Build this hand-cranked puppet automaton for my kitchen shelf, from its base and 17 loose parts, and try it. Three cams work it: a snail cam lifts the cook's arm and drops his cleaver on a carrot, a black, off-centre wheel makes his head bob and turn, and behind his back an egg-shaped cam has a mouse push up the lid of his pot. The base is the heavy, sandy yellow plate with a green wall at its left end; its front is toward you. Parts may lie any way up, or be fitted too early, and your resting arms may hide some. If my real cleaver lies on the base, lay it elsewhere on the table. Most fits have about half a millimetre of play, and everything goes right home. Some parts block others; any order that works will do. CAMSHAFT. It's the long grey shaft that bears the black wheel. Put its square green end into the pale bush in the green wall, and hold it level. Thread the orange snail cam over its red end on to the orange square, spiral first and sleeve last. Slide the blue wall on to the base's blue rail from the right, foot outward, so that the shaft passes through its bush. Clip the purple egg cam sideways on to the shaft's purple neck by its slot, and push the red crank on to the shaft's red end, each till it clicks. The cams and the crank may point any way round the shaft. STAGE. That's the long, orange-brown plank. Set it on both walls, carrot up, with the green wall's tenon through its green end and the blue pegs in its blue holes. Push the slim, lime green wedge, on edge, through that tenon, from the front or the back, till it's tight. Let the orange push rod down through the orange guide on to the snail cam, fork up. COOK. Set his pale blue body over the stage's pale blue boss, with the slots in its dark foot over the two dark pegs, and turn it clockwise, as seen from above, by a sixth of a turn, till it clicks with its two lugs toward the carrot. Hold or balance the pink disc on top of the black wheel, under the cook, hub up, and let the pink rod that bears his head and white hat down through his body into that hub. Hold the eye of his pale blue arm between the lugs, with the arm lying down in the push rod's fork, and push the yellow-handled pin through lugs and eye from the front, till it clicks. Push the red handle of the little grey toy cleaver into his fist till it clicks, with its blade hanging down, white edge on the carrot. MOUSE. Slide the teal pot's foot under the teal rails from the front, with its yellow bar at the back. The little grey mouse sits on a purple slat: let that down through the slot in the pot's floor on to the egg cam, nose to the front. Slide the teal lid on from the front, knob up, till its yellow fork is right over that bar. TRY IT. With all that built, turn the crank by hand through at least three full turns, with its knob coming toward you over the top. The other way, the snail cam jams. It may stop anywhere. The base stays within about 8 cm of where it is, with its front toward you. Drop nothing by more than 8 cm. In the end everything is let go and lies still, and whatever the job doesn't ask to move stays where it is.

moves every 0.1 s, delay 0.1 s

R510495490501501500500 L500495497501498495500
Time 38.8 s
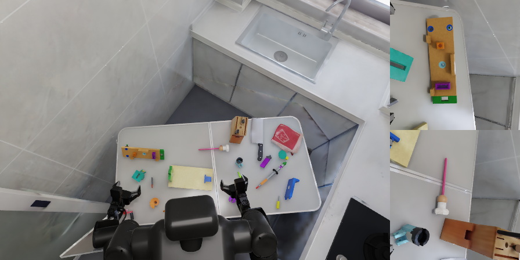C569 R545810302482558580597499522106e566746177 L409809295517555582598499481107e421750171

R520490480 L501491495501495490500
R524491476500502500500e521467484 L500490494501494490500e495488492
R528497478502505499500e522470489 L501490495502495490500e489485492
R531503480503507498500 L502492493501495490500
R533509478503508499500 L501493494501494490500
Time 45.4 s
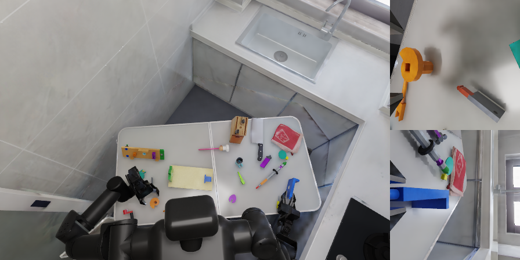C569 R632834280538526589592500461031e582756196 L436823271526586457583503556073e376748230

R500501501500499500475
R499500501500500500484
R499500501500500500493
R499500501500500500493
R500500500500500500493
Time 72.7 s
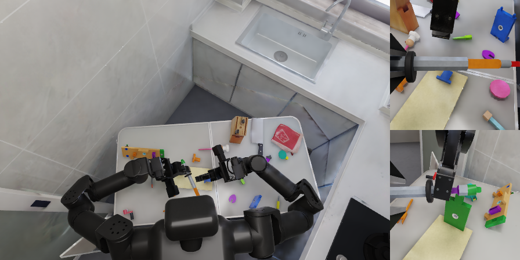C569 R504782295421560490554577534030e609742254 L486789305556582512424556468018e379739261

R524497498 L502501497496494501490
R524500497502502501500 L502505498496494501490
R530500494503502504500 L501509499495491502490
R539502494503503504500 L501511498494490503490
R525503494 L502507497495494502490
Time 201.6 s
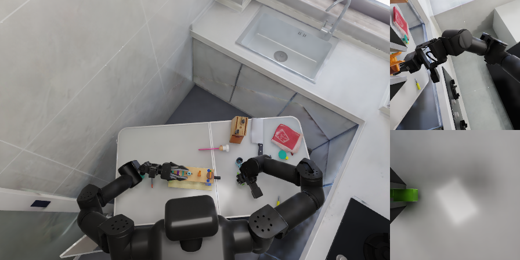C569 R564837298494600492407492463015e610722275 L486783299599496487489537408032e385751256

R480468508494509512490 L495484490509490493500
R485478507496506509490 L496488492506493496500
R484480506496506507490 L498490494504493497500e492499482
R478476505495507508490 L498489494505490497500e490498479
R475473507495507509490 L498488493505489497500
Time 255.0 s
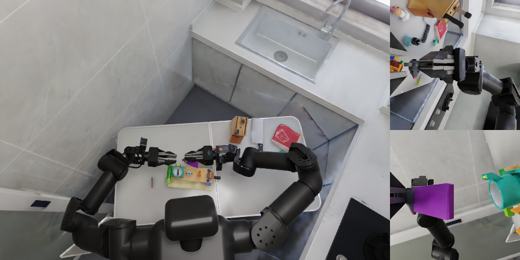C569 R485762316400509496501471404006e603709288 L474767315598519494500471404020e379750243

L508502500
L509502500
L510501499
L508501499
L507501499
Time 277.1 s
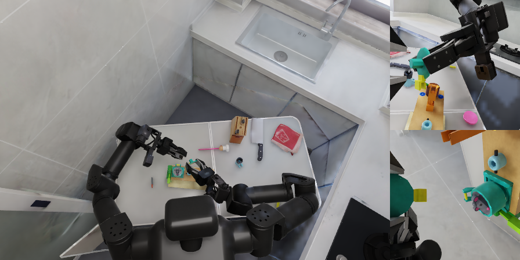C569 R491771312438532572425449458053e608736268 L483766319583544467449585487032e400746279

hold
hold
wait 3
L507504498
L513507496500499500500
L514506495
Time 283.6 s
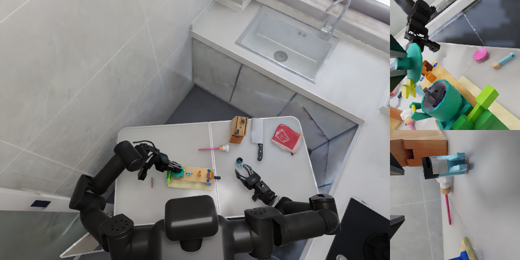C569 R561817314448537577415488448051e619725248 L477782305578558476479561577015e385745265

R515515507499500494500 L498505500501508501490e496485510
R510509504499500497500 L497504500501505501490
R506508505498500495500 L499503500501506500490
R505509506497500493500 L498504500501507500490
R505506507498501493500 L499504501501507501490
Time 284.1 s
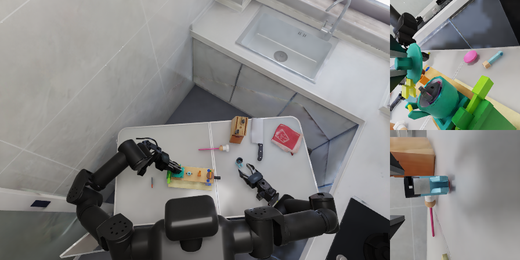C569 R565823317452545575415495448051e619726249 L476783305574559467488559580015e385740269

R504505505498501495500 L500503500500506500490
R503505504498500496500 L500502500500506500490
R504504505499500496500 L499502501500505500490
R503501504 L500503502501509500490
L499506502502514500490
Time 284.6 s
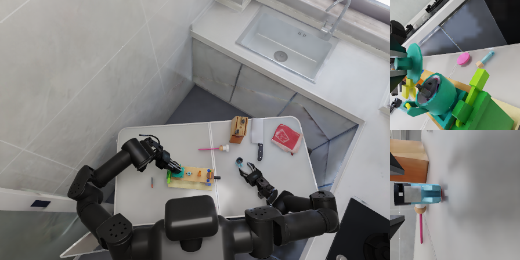C569 R567826318456550574414500449051e619725250 L475785305569559459498559581015e386738272

L500505502501512500490
L500503501500505501490
hold
hold
hold
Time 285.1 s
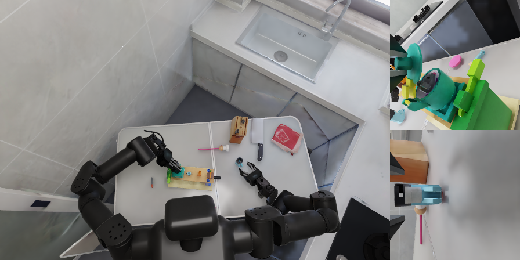C569 R567826319456550574414500449051e619725250 L475786305565560452507558581015e389736276

hold
L500502501501503502490
L500503503501505504490
L500502503500504502490
L500502504
L500503504
L501503505
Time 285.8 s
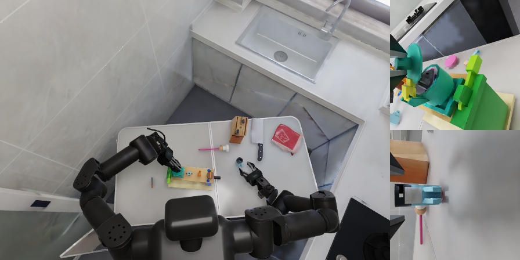C569 R567825319456550574414500449051e619725250 L475787306560561449509558581015e390735279

L501504506e501495505
L500500500500500500490
L500500500
hold
hold
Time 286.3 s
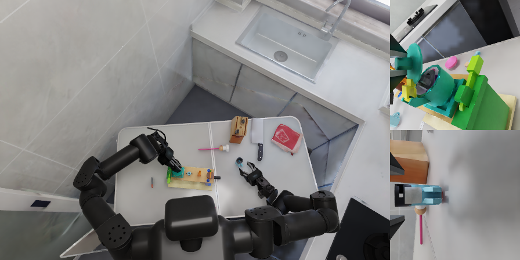C569 R567825319456550574414500449051e619725250 L476787306560561448510559580016e390734279

hold
L499499500500499499490
L498498500501497498490
L498498500
L500498498
hold
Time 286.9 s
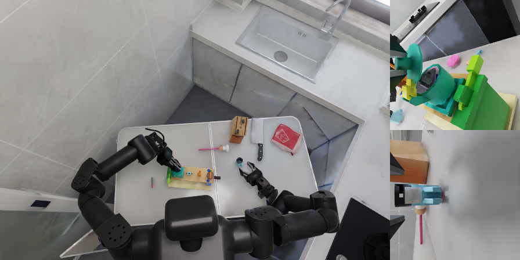C569 R567825319456550574414500449051e619725250 L475786307562561451508558581016e389734278

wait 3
L499500500
L499501500499499500490
L500502502
L500503504
L500503505
L500504505
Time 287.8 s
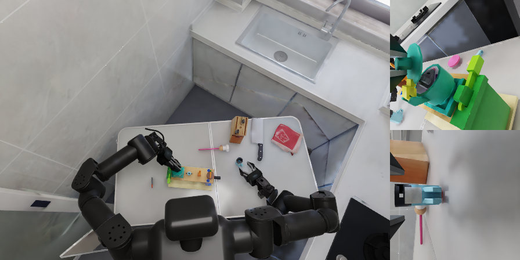C569 R567825319456550574414500449051e619725250 L475787307563560451508558581016e389735278

L501504504
L501504505
L500504505
L500503504e502495505
L500502503e501494504
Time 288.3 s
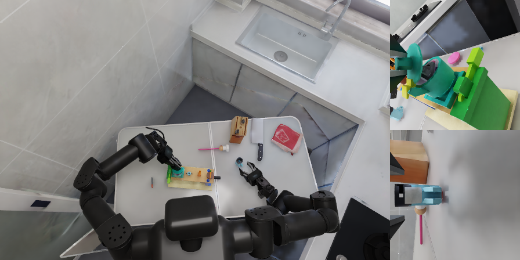C569 R567825319456550574414500449051e619725250 L475788309563559450508559581016e390735279

L499502503
L500502502
L500502502
L499502502
L499502502
L500502502
L500502502
L499502502
L499502502
R495508508 L500502502501500501514
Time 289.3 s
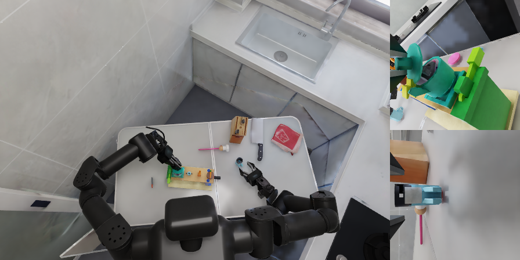C569 R567825319456550574414500449051e619726250 L475788309563559450508559580016e391734280

R490515517 L500502502501500501509
R487515521501501500500 L499502502501500501507
R489512519 L499500501
R492509513 L496496503
R494506509 L493493506
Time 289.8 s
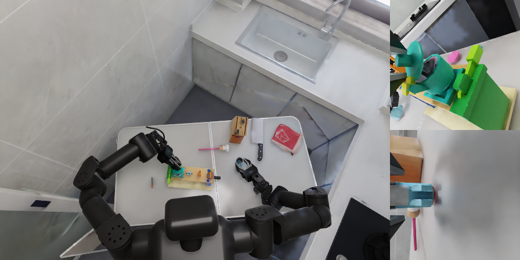C569 R562831326457550575414501450051e616731254 L475788310563560451508558581024e390733280

R497504504500500501471 L491491508
R499502502500500501471 L492492507
R499501501500500500480 L493493506
R499501500499500500488 L494494505e497489503
R499501500499500501488 L495495504e497488503
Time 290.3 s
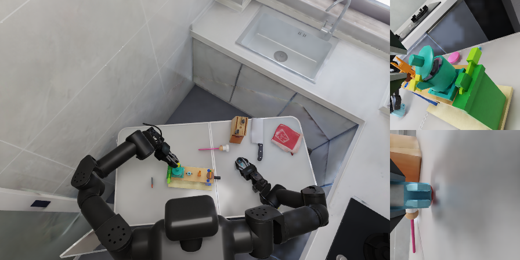C569 R562832328457550575414501450036e615733255 L472785313563560450508558581024e389730281

R499501499500500501488 L494496504
L495496504
L495496504
L497497503
L498499501
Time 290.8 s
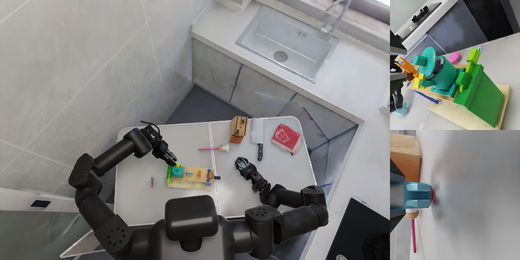C569 R562832328456549575413500450036e615732255 L469783315563561451507558581024e389727281

hold
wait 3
R498491499493503503490
R496482499487506506490
R494475500486507507490
R492473504487508508490
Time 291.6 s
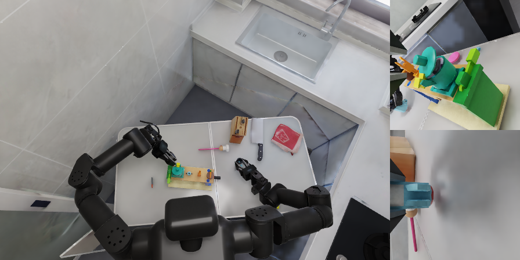C569 R561829326459559570410487457036e618727253 L469783315563561451508558581024e388727281

R490473503486508509490
R488472503487508508490
R487470504487508508490 Le499493502
R485471503486508508490 Le499492503
R484470503487508508490
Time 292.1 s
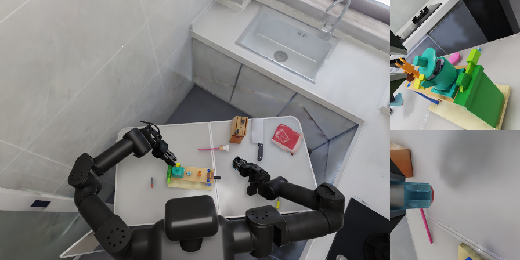C569 R555818324459572557409465479036e621717252 L469783315562561451508558581024e388726281

R483469503487508508490
R482470502487508508490
R481469503487507508490
R479470501487507508490
R479470502487508508490
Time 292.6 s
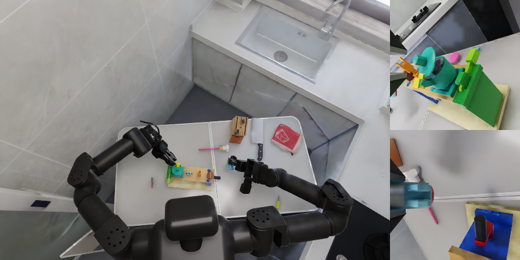C569 R545805322456579542414450504036e622712253 L469783315562561451508558581024e388725282

R478472500486508508490
R476473500487507508490 Le499493502
R474473499487507508490 Le499493502
R474474498486508508490
R474475499486508508490
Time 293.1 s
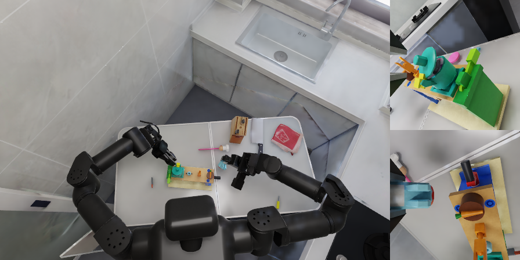C569 R533794319450583526424444533036e621712256 L469783315562561451508558581024e388724282

R474477499486508508490
R474478498487507508490
R474479498487507508490
R474480498486508508490
R474482498486508508490e494513509
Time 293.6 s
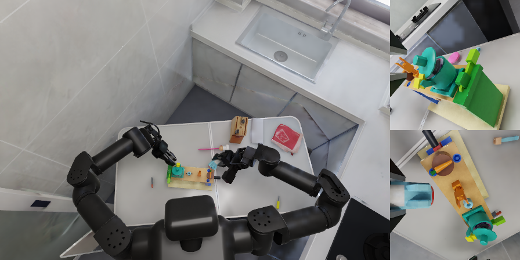C569 R520784317441580511439447558036e618715261 L469783315562560451508558581024e388723282

R474483497486508508490e494514509
R474486495485508508490
R476487495485507508490 Le500494502
R476488496485507508490 Le500494502
R478490498485508508490
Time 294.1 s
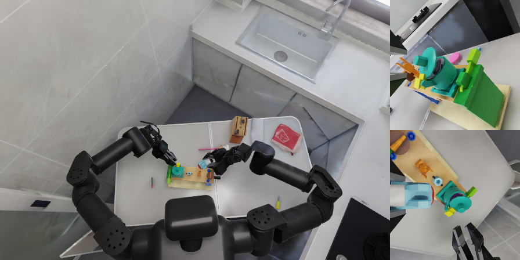C569 R508778314431572498455459580036e615721266 L469783315563560451508558581024e387723282

R479491498485508508490
R481493498486509508490 L498490502502496494500
R481494498486508508490 L494481505504493489500
R483495498485508508490 L494478504506491487500
R484496499485508508490 L498480500507491486500
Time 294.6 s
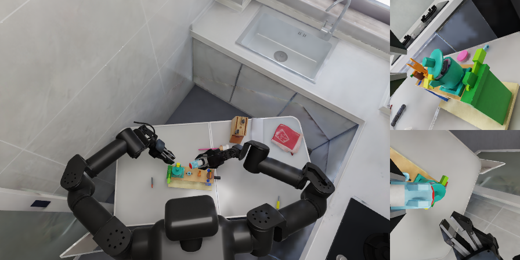C569 R497775312421560490473479594036e612726269 L467777317573555460507552585024e382722276

R486497499485508508490 L501480497507492485527
R487498499485509508490 L502481496507491486527
R489499500485509507490 L505482494506491486519
R491500500485508507490 L506483493506492486505
R493500501485508508490e496514494 L509486494506492486500
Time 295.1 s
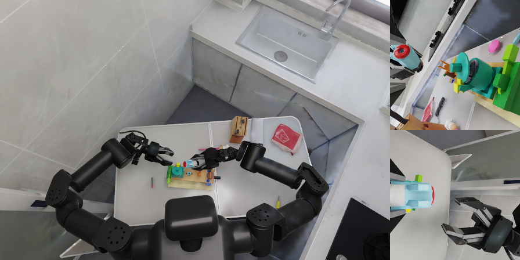C569 R491774310412545488488504599036e610731270 L469767315590538479505539592049e373723263

R495500501486508507490e497513493 L510489495505492487500
R497500501491505505490 L508494495503495491500
R499499501494503503490 L507498497502496494500
R499498502495503503490 L508499499502496495500
R499498502496503503490 L508499498502497495500
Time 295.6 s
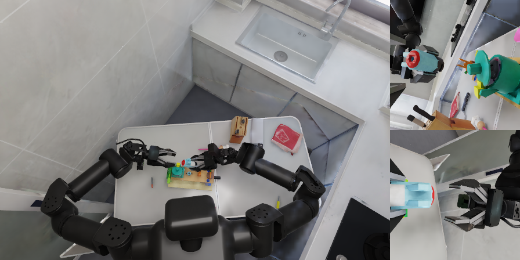C569 R489775310407536488496521598036e609735268 L473764314596526491501531595049e370724256

R500498502496503503490 L508499498501497495500
R500498502495503503490 L508500498501497495500
R500499502495503503490 L508500498501497495500
R500498502497502502490 L506500498501498497500
R500498502 L503500499
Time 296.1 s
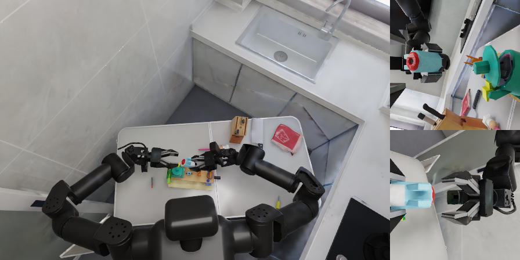C569 R489775310406531490499529596036e609735267 L476764314598519496499528596049e370726254

R500498502
R500498502
R500498502
R500498502
R500498501
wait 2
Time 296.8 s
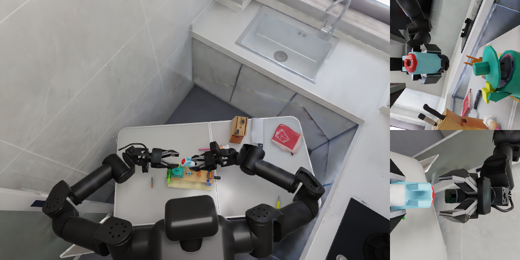C569 R489774310405531490499528596036e609736267 L476764314598518496499528596049e370727254

hold
L508503499
L514505498
L516505497
L510504497
L508503497
L508503498
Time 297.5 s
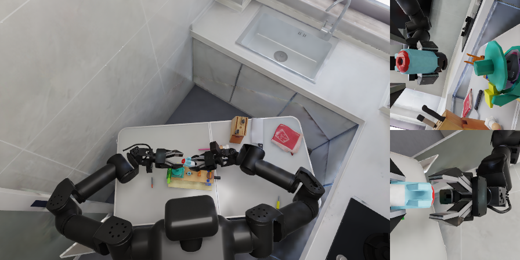C569 R489774310405531490499528596036e609736267 L482765314598518496498528596049e372729257

L508503498
L507503498499501500500
L506503498
L506503499
L506503499
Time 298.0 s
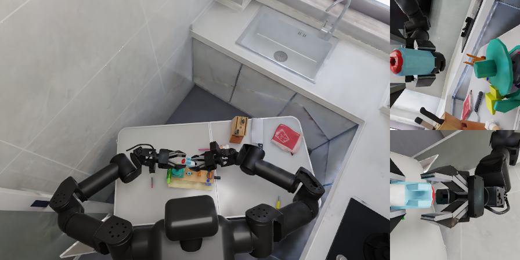C569 R489774310405531490499528596036e609736267 L485766313598518496499528596049e373730258

L505502499
L502502499500500500473
L501502499500500500473
L500501499500500500480
L500501499500500500490
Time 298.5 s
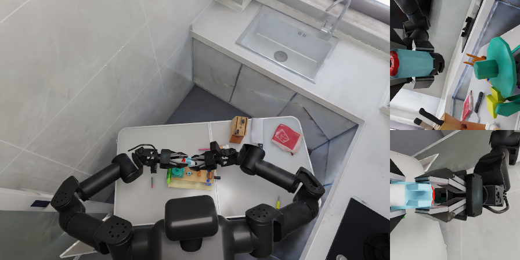C569 R489774311405531491500528596036e609736267 L486766313598518495499528596034e373731259

L500501499500500500490
L500501499500500500490
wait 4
R499500500500500500514
R499500500500500500514
R500500500500500500511
R501501501
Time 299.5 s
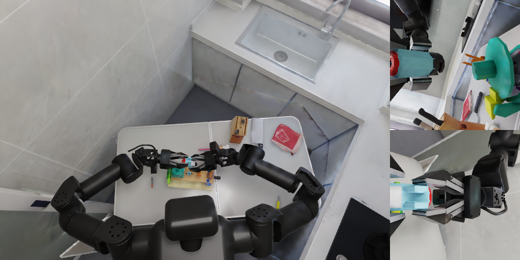C569 R489774310405530490499528596047e609735267 L486767313598518496499528596034e373731259

R501502502
R501502502
hold
R501500500
R501500500
R506499501
R511497501
R523492502 L500494500499497504490
R531489502 L501488500499493509490
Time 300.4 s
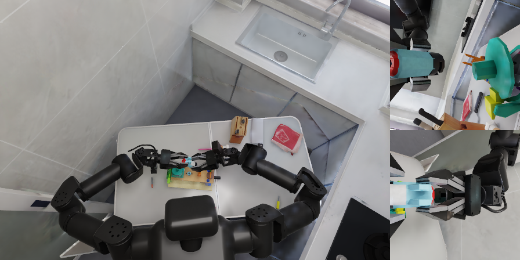C569 R494773311405531490499528596047e611732264 L486767313598520497496530595034e373730258

R529491503 L501484500500494508490
R529497497497506499500 L502490499500493509490
R532501491493512498500 L502497499499491512490
R525504491494509497500 L502496497500495508490
R523507488495506498500 L502498499501495506490
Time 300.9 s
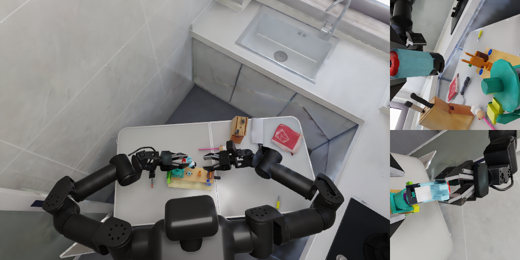C569 R509771310406533499511534593047e619720256 L487763312593537509479530593034e371725258

R527509487495507499500 L501504500500493508490
R533515484494509497500 L503504497499493509490
R521510487495506498500 L502501498500496505490
R520511486495505499482 L503502497500497505490
R525512486495507499482 L502508499499494508490
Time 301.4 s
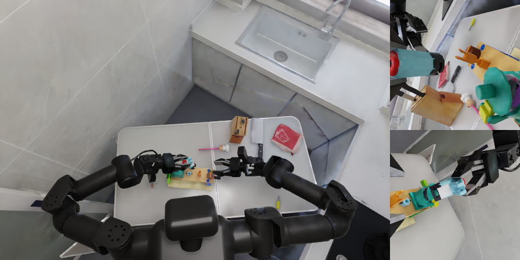C569 R520774306406535507522540589043e623709249 L487767312585549519464528589034e371723260

R532517483493508497487 L504508497499493509490
R521511487495505498500 L504504498500496505490
R520511487495505499500 L504505497500497505490
R526512486495506499500 L503511498499494508490
R532517483494507498500 L504512495499493509490
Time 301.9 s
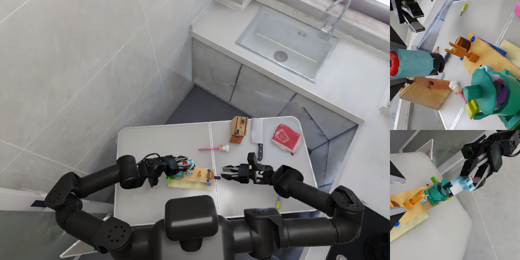C569 R533780300409538515533546583030e624701245 L488771311575560527451524584034e373724264

R521512488496505499500 L503507497500496505490
R521512487495505499500 L504507497499497505490
R527513486495506498500 L503511498499494508490
R533517483494507497500e499486501 L504512496499493509490e514513512
R521511487496504499500e499491503 L503508497499496505490e509510507
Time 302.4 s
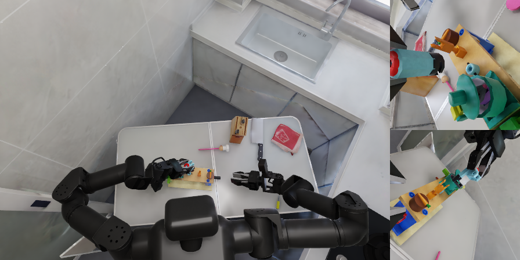C569 R547787294412542522543551575030e624695243 L489777310562571533439517577034e378727269

R520512486495504499500 L503508498499496504490
R526513486495506498500 L501511500499493508490
R532517483493507497500 L504512497498493509490
R521511487495505498500 L504508498499496505490
R521511487496505498500 L502508499500496505490
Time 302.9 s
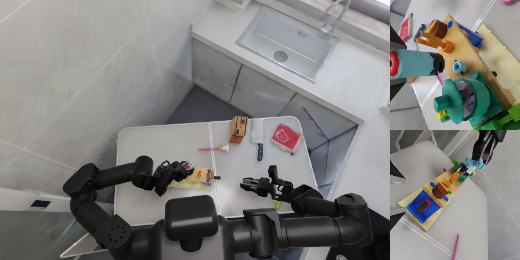C569 R558793288416547526551555566030e623692243 L490781309551578537431512571034e384732274

R526513486495506498500 L500510500499493508490
R532517482493507498500 L503511497498493509490
R521511488495505499500 L503507499499496505490
R521511487495505498500 L502507500499496505490
R526513486495506498500 L500509501499493508490
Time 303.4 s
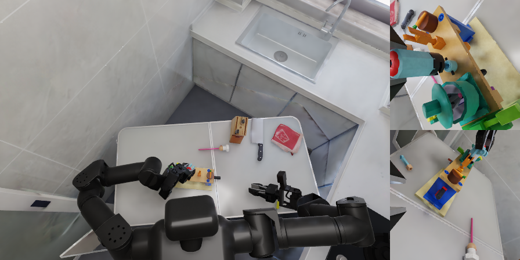C569 R569798283420551530558558557030e623691242 L489786308536584540422504563034e390734279

R532517482494507497500 L502510499499493509490
R520511487496505498500 L502507499499496505490
R519511487495505499500 L502503500
R525513486494507498500
R530517482492508497500
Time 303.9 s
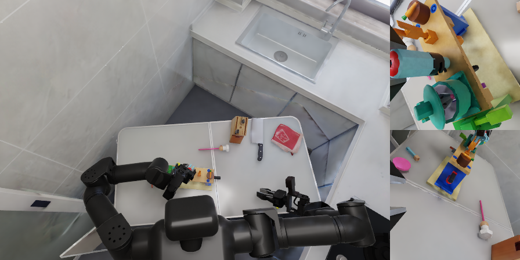C569 R583805277426558535567560544030e623692242 L490789308527587541419498558034e395736282

R518511487495504498500
R519512487494505498500
R525514485493507497500
R530517481491509496500
R518511488494505498500
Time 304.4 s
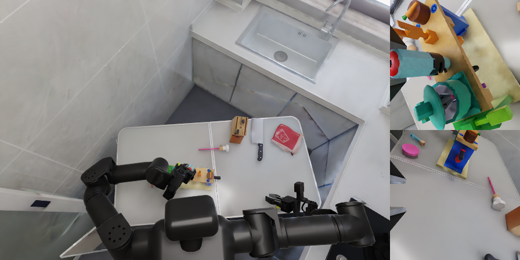C569 R596812271434566537575560528030e624693241 L490789308527587541418498558034e395736282

R517511488494505498500
R524514486492509497500
R525515484491509497500
R525516483490509496500
R525516485490510495500
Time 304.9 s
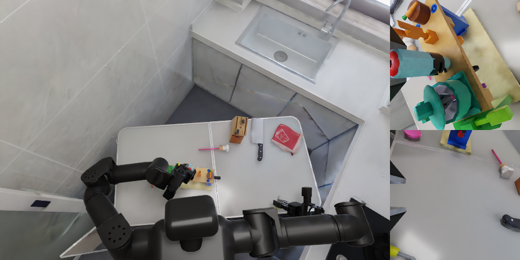C569 R607818266443574536581558510030e624695241 L490789308527587541418498558034e395736282

R519512488492508496500
R514510490492507496500
R514510491491508496500
R512508493492508496500
R508504497496504497500
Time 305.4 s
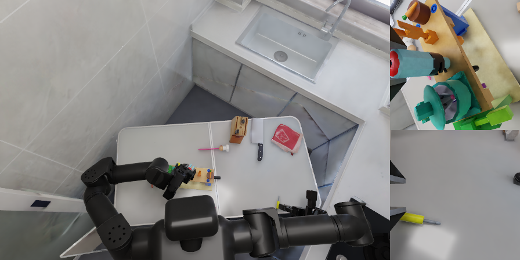C569 R616824261454583532585551489030e624695241 L490789308527587541418498558034e395736282

R506504497496504498500
R506506497494506497500
R506505497494506497500
R504503499495505498500
R503502499496504498500e499498506
